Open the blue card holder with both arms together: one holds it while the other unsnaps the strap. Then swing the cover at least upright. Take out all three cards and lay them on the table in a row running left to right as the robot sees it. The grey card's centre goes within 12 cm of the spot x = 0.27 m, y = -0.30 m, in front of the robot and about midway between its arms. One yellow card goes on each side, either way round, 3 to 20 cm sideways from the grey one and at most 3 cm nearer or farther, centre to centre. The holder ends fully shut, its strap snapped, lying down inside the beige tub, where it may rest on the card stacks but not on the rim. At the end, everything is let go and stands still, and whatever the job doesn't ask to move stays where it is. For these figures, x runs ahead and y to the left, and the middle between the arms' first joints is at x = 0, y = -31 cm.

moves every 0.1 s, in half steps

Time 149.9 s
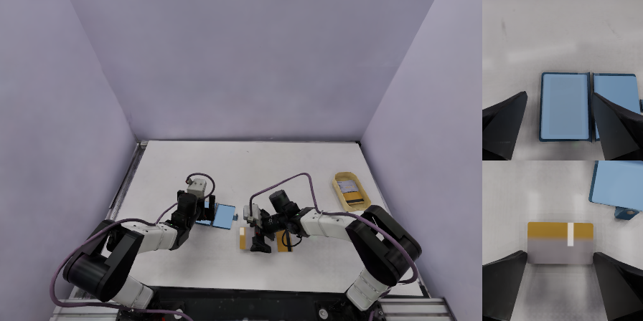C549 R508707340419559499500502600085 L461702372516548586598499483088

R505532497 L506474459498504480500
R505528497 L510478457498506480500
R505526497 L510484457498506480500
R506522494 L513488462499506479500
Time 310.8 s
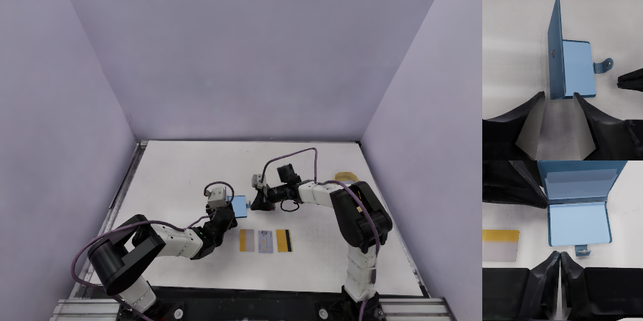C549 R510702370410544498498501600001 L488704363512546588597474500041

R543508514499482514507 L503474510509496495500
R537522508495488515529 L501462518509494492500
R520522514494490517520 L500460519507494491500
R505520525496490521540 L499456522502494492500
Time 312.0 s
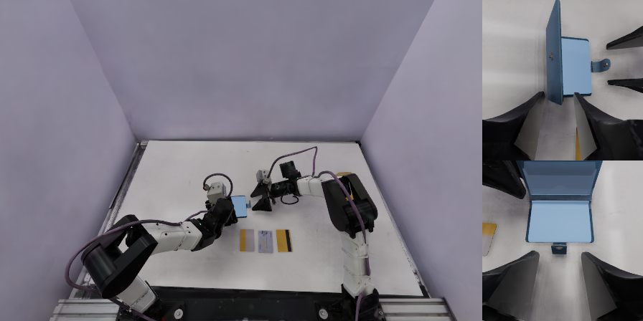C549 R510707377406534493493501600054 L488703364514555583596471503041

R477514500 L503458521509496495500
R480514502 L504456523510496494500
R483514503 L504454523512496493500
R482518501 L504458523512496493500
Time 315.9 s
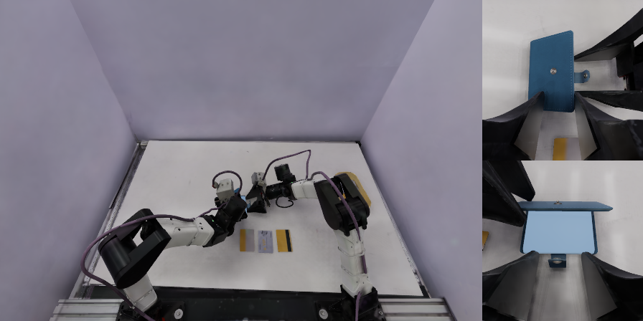C549 R505710377405531492492502600054 L496700368510550586595470506041

L518498503
L518498503
L516498504
L508500502
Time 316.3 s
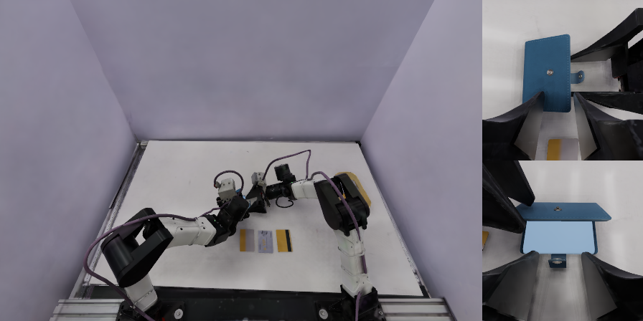C549 R505710377405531492492502600054 L499700369511549586594468507041

hold
hold
hold
R510496501
R518494503
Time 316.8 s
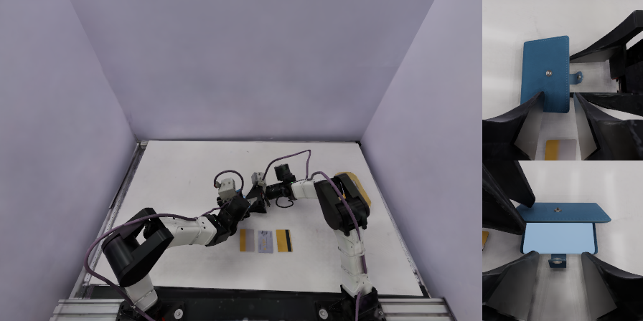C549 R505710377405532492492502600054 L499700369511549586594467507041

R530490503501498497500
R540486504501496495500
R551480505500496493500
R556472504500494493500
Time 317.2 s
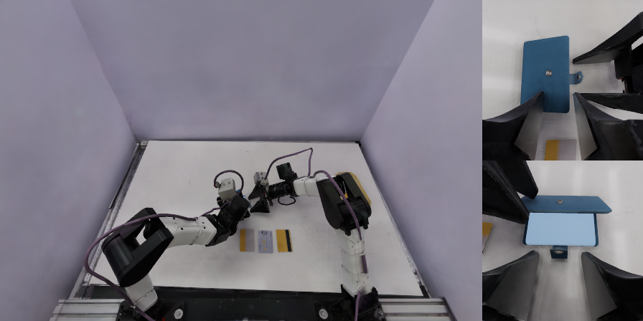C549 R509710377406534490490503599054 L499700369511549586594467507041

R551466500503494494500 L500508500
R542460496504492495500 L502516499
R527462491504490495500 L503522498
R518460492504490495500 L506524499500500496500
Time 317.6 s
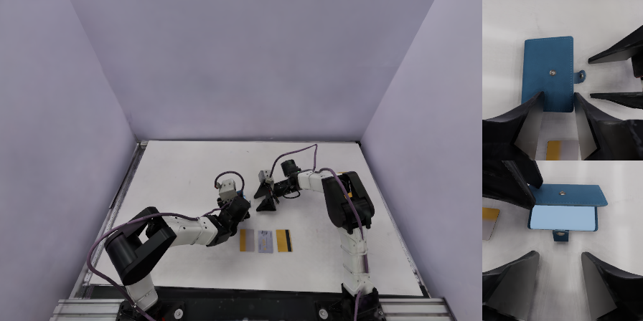C549 R514708377408537486487504599054 L499702369510550586595468507041

R511462496505492497500 L508522498500500493500
R511472496504496500500 L506520499502500492500
R511478496503498501486 L506522494502500492500
R509480499504500500486 L504526491
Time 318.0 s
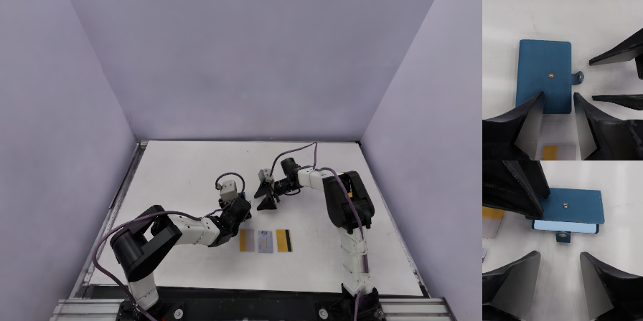C549 R515707377409538484485504599046 L500703370511549587593465507041

R508478502504500500472 L501528490
R509478504504500500481 L498528489
R506478503505500501472 L495524491
R504478507505500501484 L494522490
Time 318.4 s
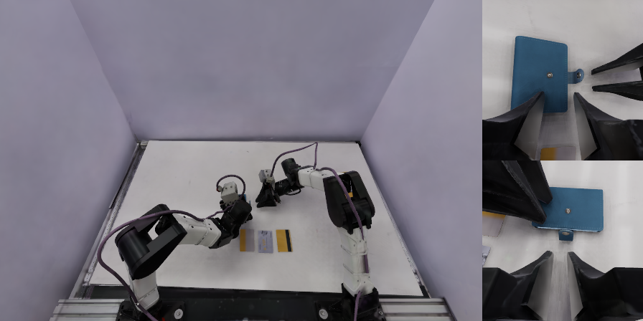C549 R515707376409538484484504599011 L502705370512548587593464507041

R500478507505500501483 L492520491
R497484506505500501495 L492520491
R495492503 L489520490
R494498501 L489520490
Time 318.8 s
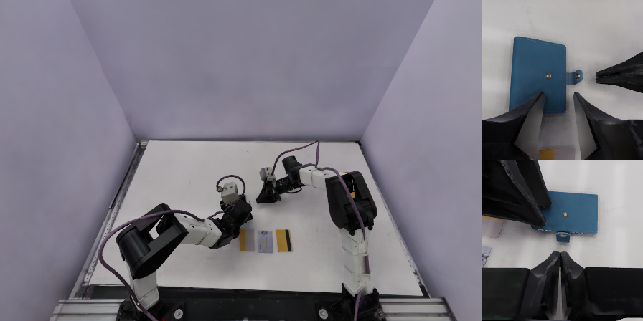C549 R515704377409538485484502599000 L502706370512547587593463507041

R496502500 L488520488
R495502499 L488520488
R496502500 L488520488
R495502499 L489520490494502506500
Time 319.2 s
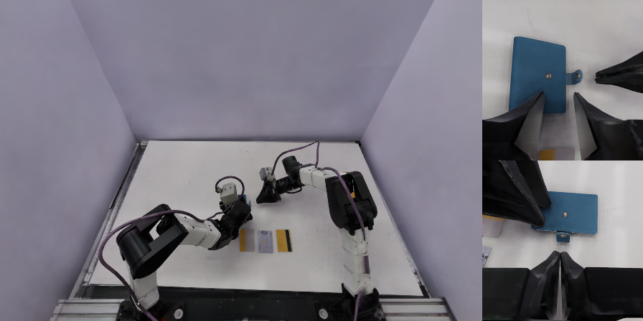C549 R515704377409538485484502599000 L502705370513546588592461506041

L489520490492502507500
L491520489492502507500
L491520489492502507500
L491518489492502507500
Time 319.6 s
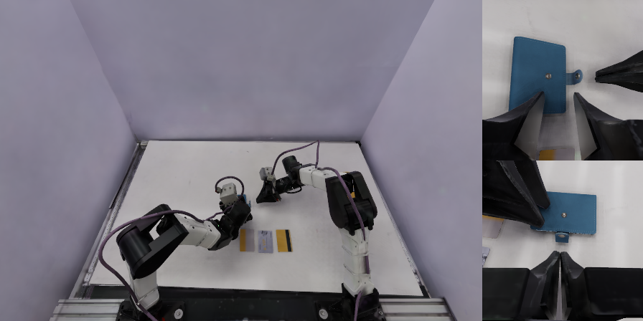C549 R515704377409538485485501599000 L502705370513546588592461506041

L491518489492502507500
L492516491494502506500
R502504499 L492516491494502506500
R502504496 L492516491494502506500
R502504496 L492516491494502506500
R501504497 L492516491494500506500
R501504497 L493514492494500506500
R501504497 L493514492494500506500
R502504496 L491514493494500506500
R502504496 L491514493496500505500
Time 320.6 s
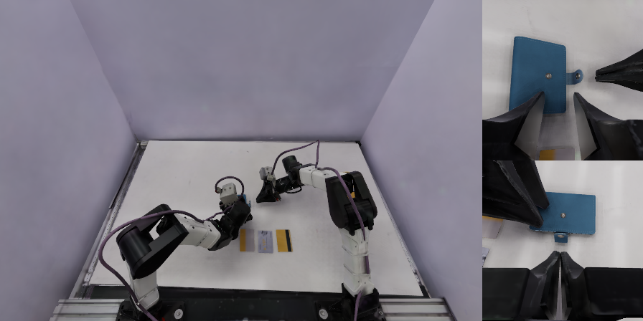C549 R515704377409538485485501599000 L502705370513546588592461506041

R501502497 L493514492496500505500
L493514492496500505500
L493514492496500505500
L491514493496500505500
R491502501500496500500 L491512493494500506500
R479502501500492500500 L491510493494500506500
R469502499500492500500 L493510492496500505500
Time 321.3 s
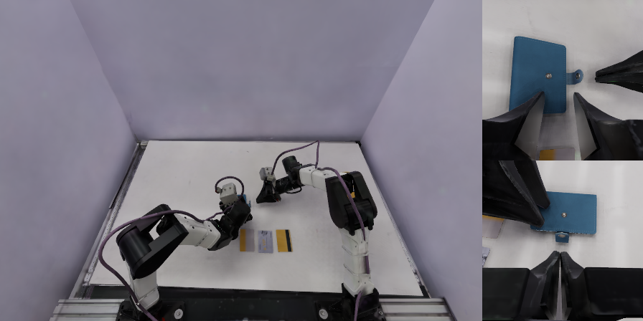C549 R515704377409538485484501599000 L502705370513546588592461507041

R461502500500492500500 L493510492496500505500
R456510496497494499500 L493510492496500505500
R457514498 L491510493496500505500
R459512506 L491510493496500505500
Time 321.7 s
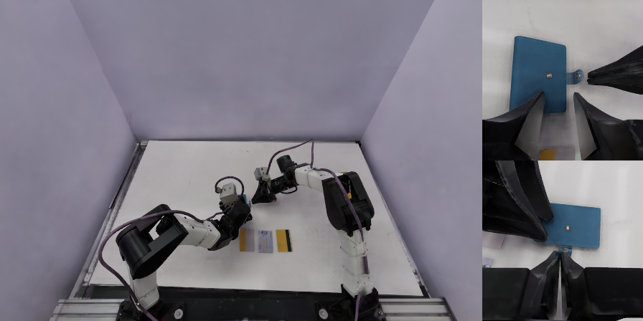C549 R510702375409538482481502598000 L502705370513546588592461507041

R458514508 L494510494496500505500
R459514510 L494510494496500505500
R461514509 L494510494496500505500
R468516509 L492510495496500505500
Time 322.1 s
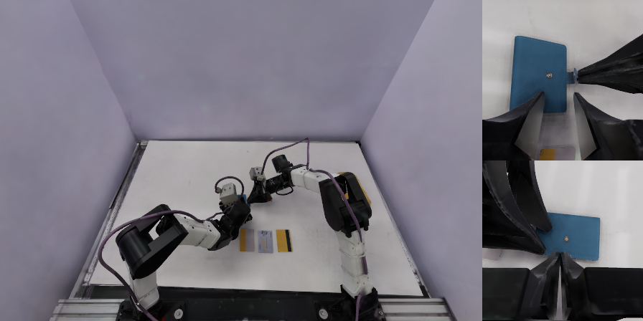C549 R506702375409538482481502598000 L502706370513546588592461507041

R471516510 L494510494496500505500
R473518509 L494510494496500505500
R473518509 L494510494496500505500
R473520509 L494510494496500505500
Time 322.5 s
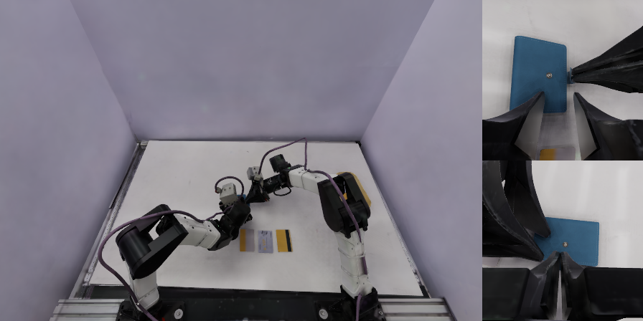C549 R504701375409538482482502598000 L502706370513546588592461507041

R472520507 L494510494496500505500
R475522508 L494510494496500505500
R477524509 L494510494496500505500
R482524508 L492510495496500505500
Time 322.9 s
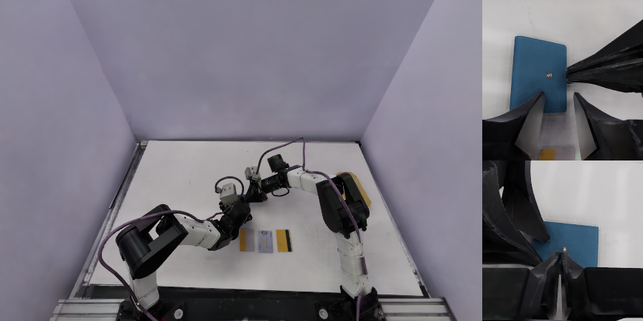C549 R502701375409538482482502598000 L502706370513546588592461507041

R486524508 L494510494496500505500
R486524508 L494508494496500505500
R486526508 L494510494496500505500
R488522507 L492510495496500505500
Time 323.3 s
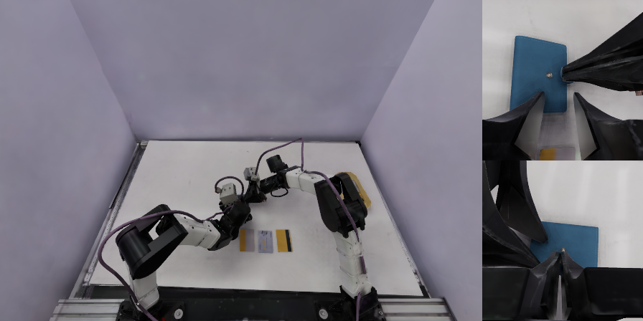C549 R501702375409538482481502598000 L501705370513546588592461507041

R492514507 L494510494496500505500
R499500505 L494510494496500505500
R499492505 L494510494496500505500
R500492504 L494510494496500505500
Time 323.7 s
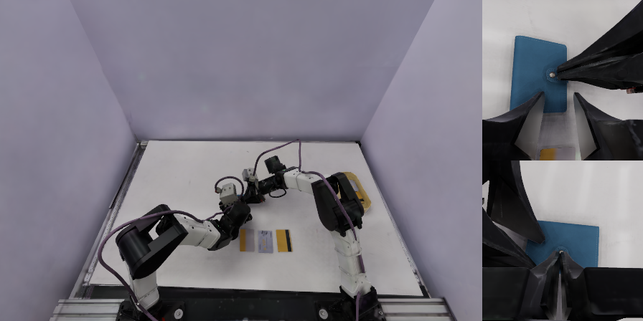C549 R500705376410538482481503598000 L501706370513546588592461507041

R501496502 L494510494496500505500
R503496501 L494510494496500505500
L492510495496500505500
L494510494496500505500
L494510494496500505500
L494510494496500505500
L494510494496500505500
L494508494496500505500
L494510494496500505500
L494510494496500505500
L495510496
R499502498 L495508496
R498506497500502500500 L495508496
R498512497 L495510496
R501518497 L495510496
R503520494 L495510496
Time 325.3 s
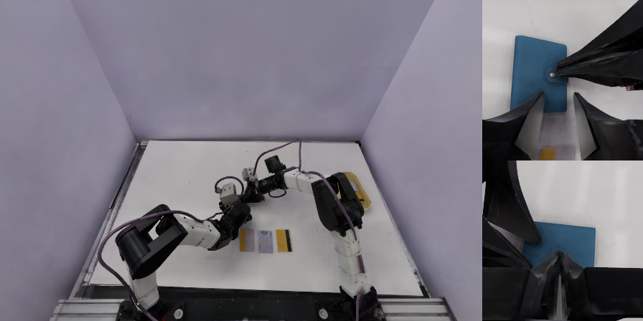C549 R499705377409538483482501598000 L501706369513546588592461507041

R505524492 L495508496
R505528492 L495508496
R505532492 L495510496
R504536491 L495510496
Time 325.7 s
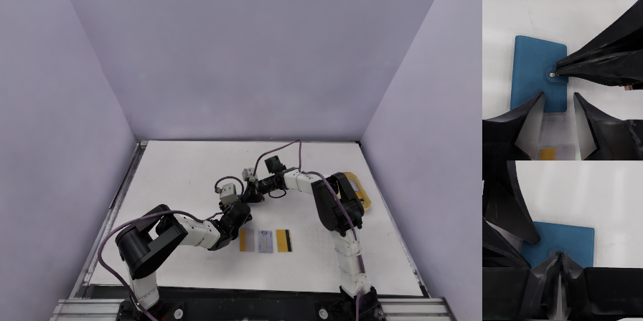C549 R499705377409537483482499598000 L501706369513546588592461507041

R506536490 L495508496
R506538490494500497500 L495508496
R506536490494500497500 L495510496
R505536488494500497500 L495510496
R505536488494500497500 L495508496
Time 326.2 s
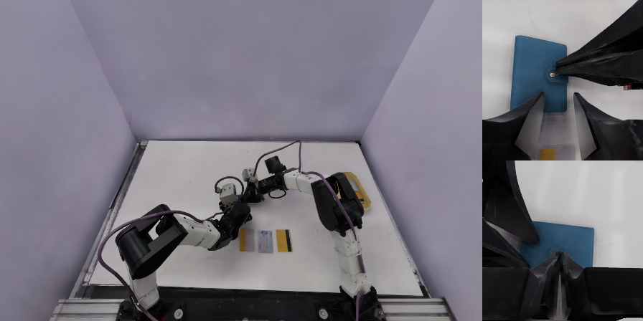C549 R499705377409537483482499598000 L501706369513546588592461507041

R505536488494500497500 L497508495
R506532490494502497500 L497510495
R505522492 L495508496
R505522492495502496500 L495510496
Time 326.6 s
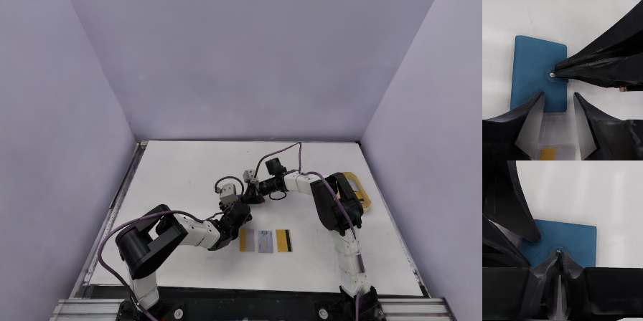C549 R499707377408536483481499598000 L501706369513546588592461507041

R503522494494502494500 L495508496
R503522494496502493500 L497508495
R503520494496502493500 L495510496
R503520494496502493500 L495510496
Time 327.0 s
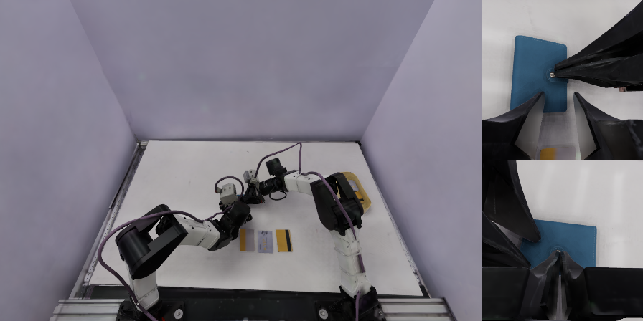C549 R499707377408535483481499598000 L501706369513546588592461507041

R502518492494502494500 L495510496
R503518494494502494500 L495508496
R502518492494500494500 L495510496
R502518492496500493500 L495510496
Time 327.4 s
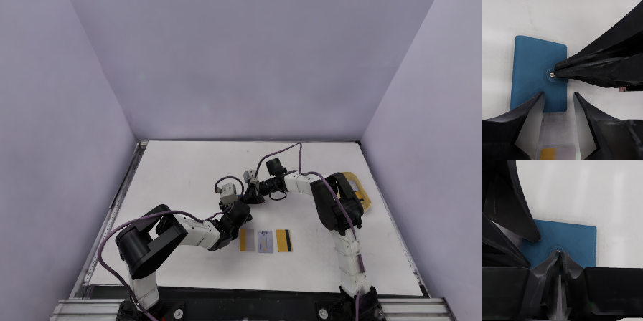C549 R499707377408535483482499598000 L501706369513546588592461507041

R502518492496500493500 L497508495
R503518494496500493500 L497510495
R503518494496500493500 L495508496
R503518494496500493500 L495508496
R503518494496500493500 L495510496
R501518495496500493500 L495510496
R505522492495502491500 L495508496
R506524490492502491500 L495510496
R506526490492502491500 L497510495
R506526490492502491500 L495510496
R506524490494502490500 L495508496
R506524490494502490500 L495510496
R506524490494502490500 L495510496
R506524490492502491500 L495510496
R502502499501500497500 L495508496
R497478506506500503500 L497510495
R496462509512500505500 L497510495
R496448509513500506500 L497510495
R495430512518500508500 L495510496
R495410515524500509500 L495510496
R495398515524500509500 L495510496
